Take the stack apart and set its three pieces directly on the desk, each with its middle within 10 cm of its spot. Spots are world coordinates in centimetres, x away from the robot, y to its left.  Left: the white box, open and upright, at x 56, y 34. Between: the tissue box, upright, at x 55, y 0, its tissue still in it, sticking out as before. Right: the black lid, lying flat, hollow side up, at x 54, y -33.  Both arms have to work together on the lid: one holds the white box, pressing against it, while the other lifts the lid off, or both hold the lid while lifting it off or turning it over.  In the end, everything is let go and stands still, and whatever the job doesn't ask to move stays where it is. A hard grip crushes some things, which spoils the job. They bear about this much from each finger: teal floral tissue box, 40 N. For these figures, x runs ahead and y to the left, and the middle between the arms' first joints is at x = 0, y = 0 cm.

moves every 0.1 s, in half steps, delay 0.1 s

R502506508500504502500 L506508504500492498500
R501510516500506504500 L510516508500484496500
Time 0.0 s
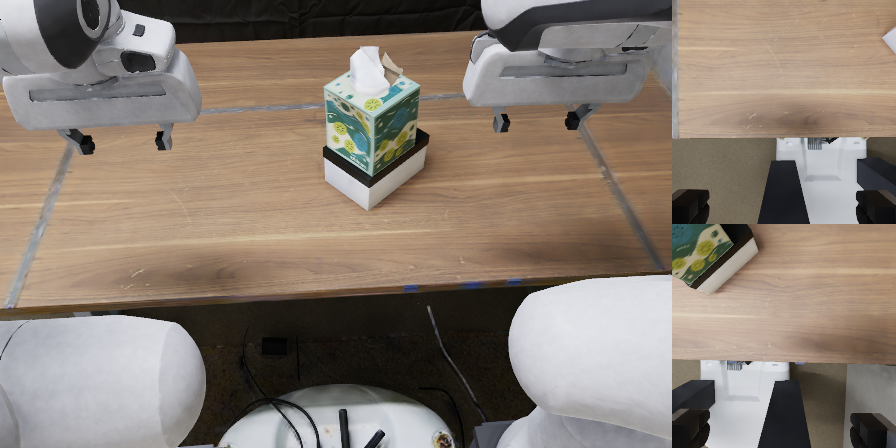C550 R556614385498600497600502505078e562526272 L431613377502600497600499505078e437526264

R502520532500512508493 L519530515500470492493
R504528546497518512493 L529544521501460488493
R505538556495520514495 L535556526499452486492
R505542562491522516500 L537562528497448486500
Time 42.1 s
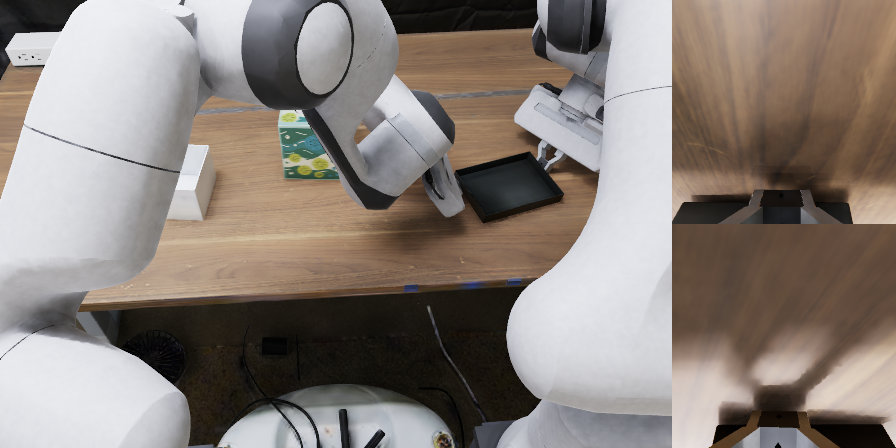C550 R590684439456582463554492417000e571564376 L548684424560580499493507600000e472564358

R533452488509490510500 L472490499500502508500
R537440486517480517500 L468470492502504510500
R529430479523472523500 L477448485501504512500
R519422473527466527500 L485434479501504514500
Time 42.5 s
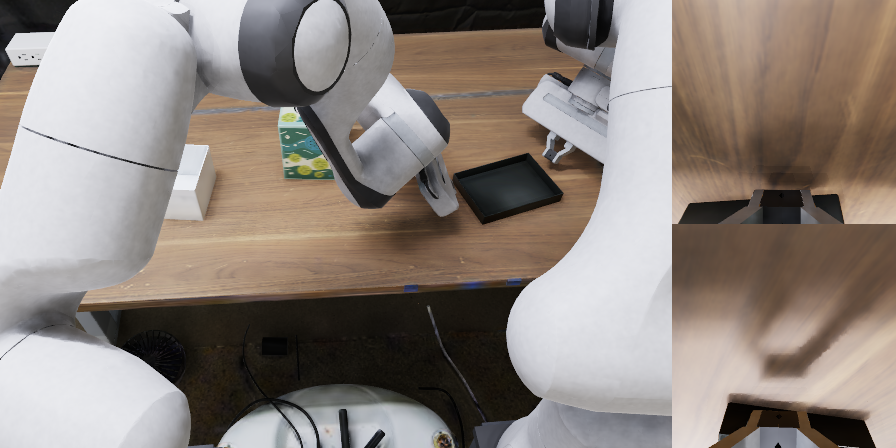C550 R595679441456583467558499419000e572562374 L545683424558581499493506600000e471562357

R510420466528464531500 L491428476499504518500
R500418460528462533500 L493428472499504518500
R496424460526466531514 L493436472497504518514
R492430460523468529514 L491444474497504516513
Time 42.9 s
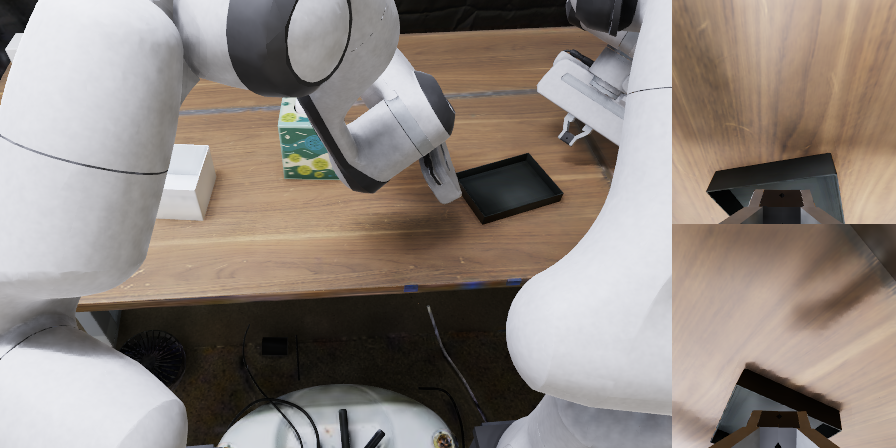C550 R599669442453584473570517431000e575557370 L545673422553585501494503600000e471554351

R490438459521472527531 L489452475495504514531
R488444459519472525516 L489458477495504512518
R488448461519474525528 L491462480495504512529
R490450461519476523517 L491462482495502512517
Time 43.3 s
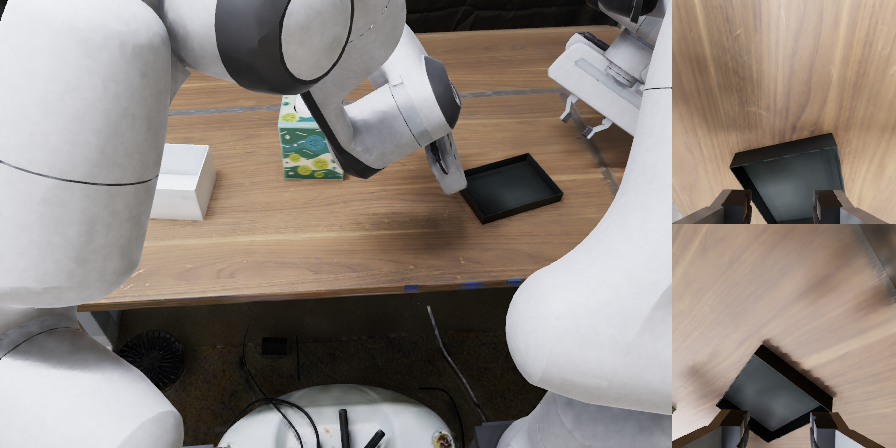C550 R600661441449583477576531443037e577551366 L544665420549587501495502600036e471548346

R490450463519476523528 L493462482495502514528
R490448463519476523516 L493462480495502514517
R488452465515480523519 L495466482495502512520
R486458465513482521508 L495472484496502510509
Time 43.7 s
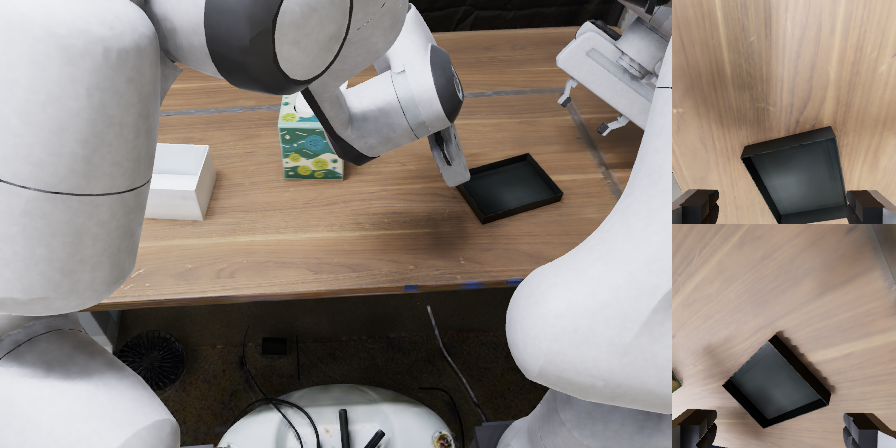C550 R601655441447582480580541456071e578548363 L544659418545589501495501600069e471544342

R486470465507486518506 L493482488494502508507
R484480467503490514500 L493492490494502508500
R484488467499494514500 L492498492494502508500
R484490467499496512500 L494502494496502506500
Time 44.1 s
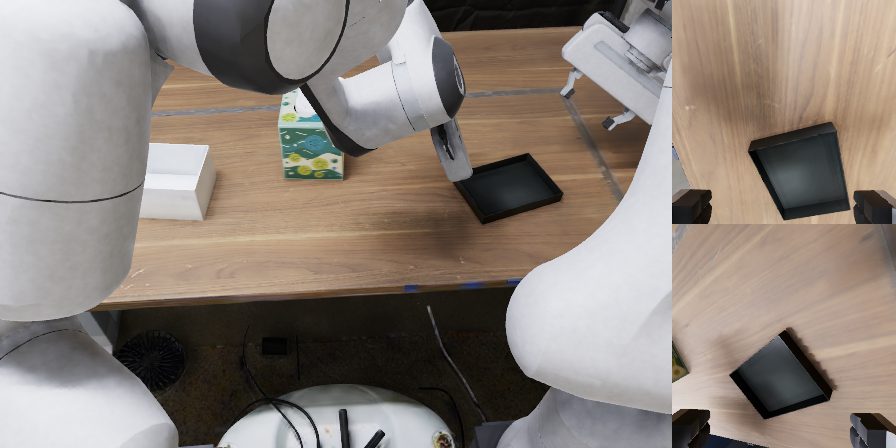C550 R601652440446582481581545462077e578546361 L544656417544590501495501600076e471542340

R486490467499496512500 L496502494496502506500
R485490469499496512500 L498500494496502506500
R489490473500498510500 L500500496496502504500
R493492482500498506500
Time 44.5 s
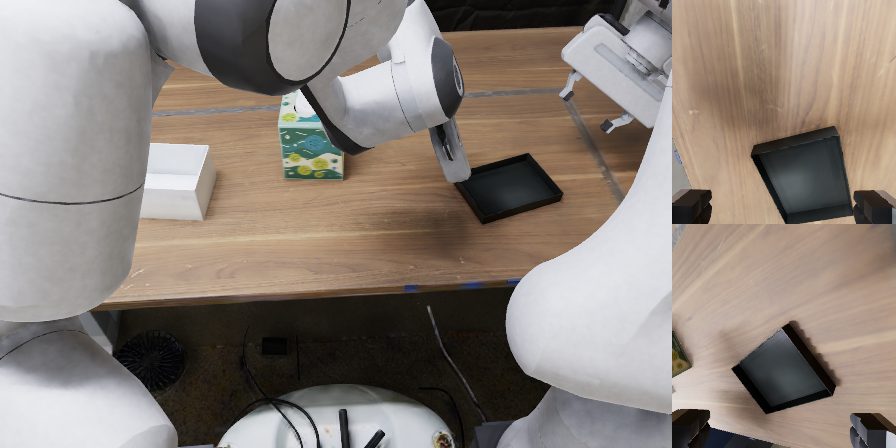C550 R599652438443579480579548463077e579545360 L543657416542591499496503600076e471542339

R496494490
R496498498
hold
R500504502 L502500504
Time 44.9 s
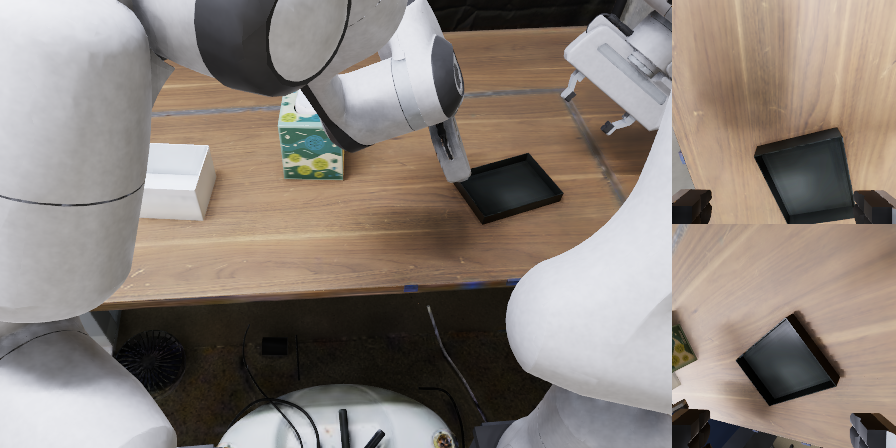C550 R599650436441579480579550463077e579544359 L543657416542591499496503600076e471542339

R502504502 L502500502
R504504502 L502500502
R504504502
R504504502
R504504502
R504504502
R504504502
R504504502
R504504502
R504504502
R504504502
R504504502
R502502504
R502502504
R502500504
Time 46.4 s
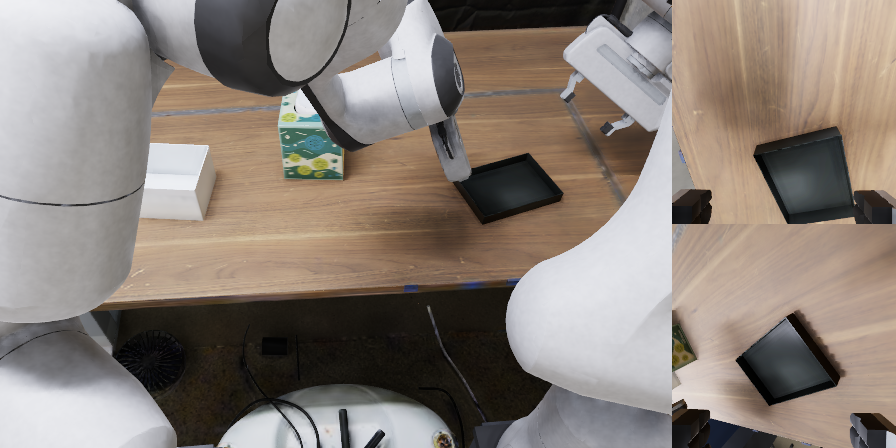C550 R599651436441578480579550463077e579544359 L543656416542591499496503600076e471542339

hold
hold
hold
hold
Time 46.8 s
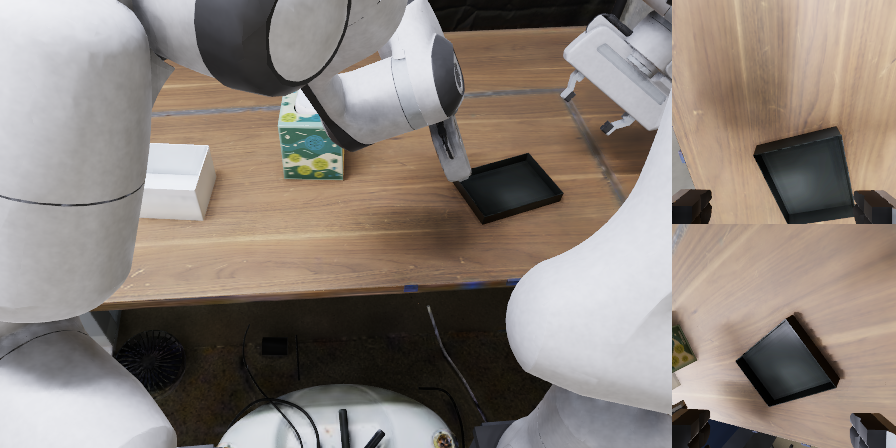C550 R599651436441579480579550464077e579545359 L543656416542591499496503600076e471542339

hold
hold
hold
hold
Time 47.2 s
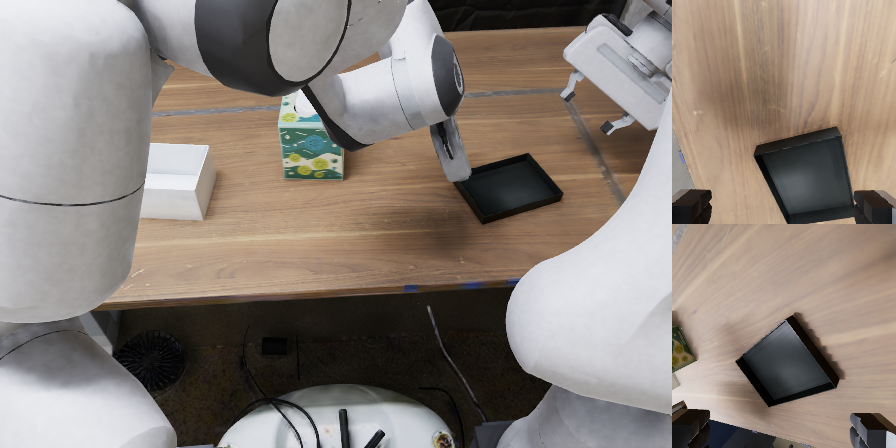C550 R599651436442579480579550464077e579545359 L543656416542591499496503600076e471542339

hold
hold
hold
hold
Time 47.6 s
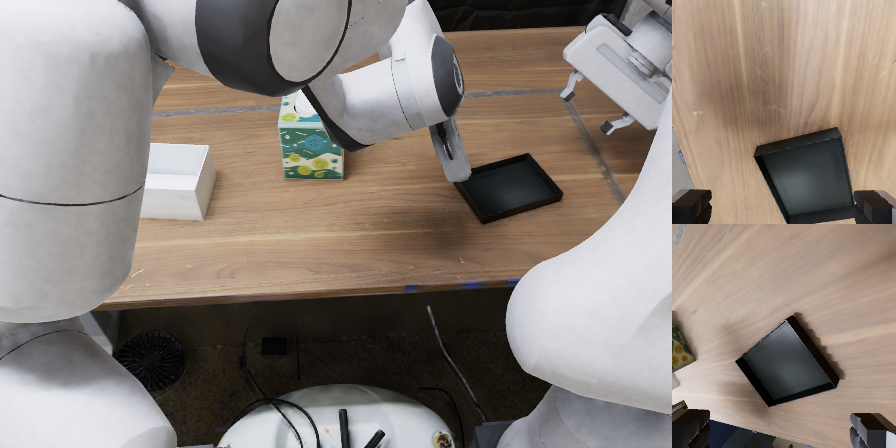C550 R599651436442579480579549464077e579545359 L543657416542591499496503600076e471542339

hold
hold
hold
hold
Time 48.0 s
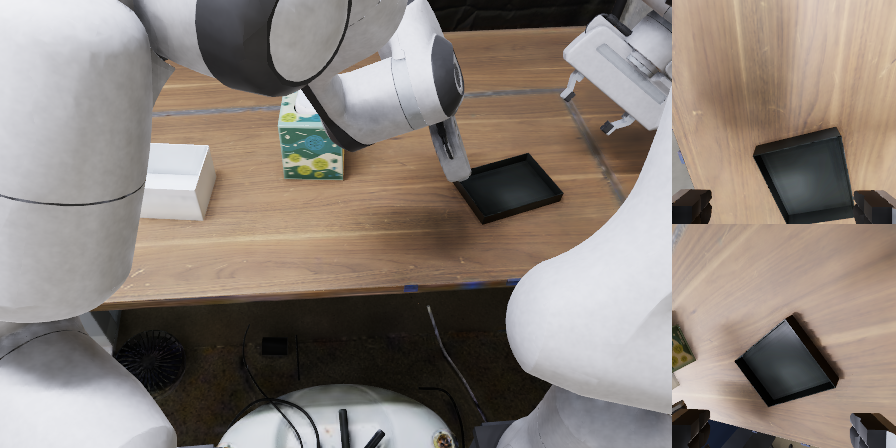C550 R599651436442579480579549464077e579545359 L543656417542591499496503600076e471542339

done
